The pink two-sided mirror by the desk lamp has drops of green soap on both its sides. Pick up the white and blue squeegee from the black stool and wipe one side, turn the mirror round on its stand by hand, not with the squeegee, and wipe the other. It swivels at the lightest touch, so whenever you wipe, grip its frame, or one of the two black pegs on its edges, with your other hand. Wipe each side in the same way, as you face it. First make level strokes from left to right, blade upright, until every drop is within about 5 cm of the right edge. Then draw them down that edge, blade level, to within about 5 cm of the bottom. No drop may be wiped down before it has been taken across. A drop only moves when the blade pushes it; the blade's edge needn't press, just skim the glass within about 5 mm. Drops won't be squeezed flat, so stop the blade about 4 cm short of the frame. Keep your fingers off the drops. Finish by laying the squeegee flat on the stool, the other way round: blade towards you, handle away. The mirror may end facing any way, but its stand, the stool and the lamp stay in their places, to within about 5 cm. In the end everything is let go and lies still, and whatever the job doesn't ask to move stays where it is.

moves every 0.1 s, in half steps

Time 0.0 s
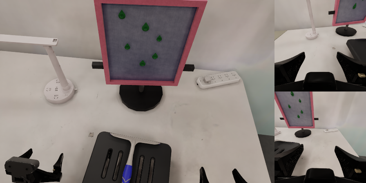C554 R571658291501524597600506498100 L430668305507543590599506489100

R490482507496494500466 L497486508504502507462
R480464514490488503466 L495470513504504513462
R460444528483480506481 L493446528510506524477
R444434541478474506500 L492422539514510533500
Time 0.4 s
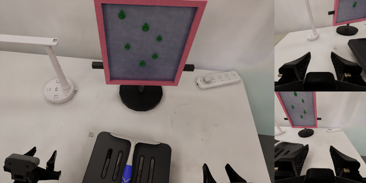C554 R567652294493531595600508505067 L429664307505542590598514487063

R433448544474474506500 L494416547516512537500
R427462542472478507500 L497418548515512535500
R433476535475482508500 L498430546515510531500
R435488527474486506500 L502438546514510529500
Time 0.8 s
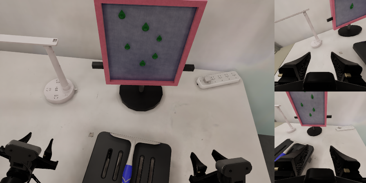C554 R555645300477544587597515518067 L428653314503537593593533484063

R453494518483494502500 L504458531510508520500
R449498518480496501500 L504456536510508520500
R440498523479496502500 L504452540509510522500
R425500519474498502500 L507446550511512526500
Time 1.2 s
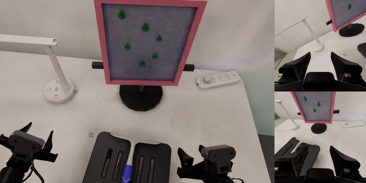C554 R545645303472554580596520521067 L428647319503534594587545480063

R417506512474500502500 L508444554511512528500
R418510509474502502500 L508448554511512528500
R448508508482504500500 L506460539510510520500
R447512501483506497500 L509464542510510520500
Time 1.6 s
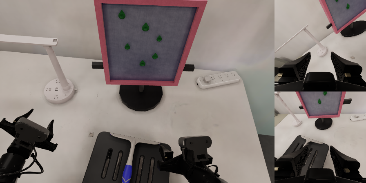C554 R532647304471564571596524518067 L429641326505531595578558477063

R437518495480508496500 L510464548510512520500
R423518493479512497500 L514460556510514524500
R446514495485510496500 L509466542509510518500
R448518490488514493500 L513470545509510518500
